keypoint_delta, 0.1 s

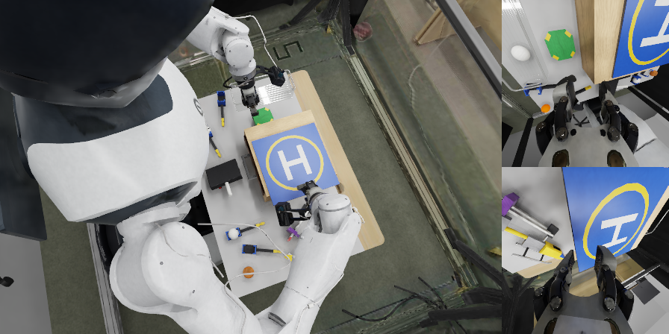R 177 891 162, -12 90 41, -26 -43 86, 38. L 7 882 454, 19 94 -29, 22 -33 -92, 41. Camera 1072, 0 96 27, 100 0 0

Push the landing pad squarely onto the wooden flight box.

R508500505500503491497501499 L500500500499502504501499496
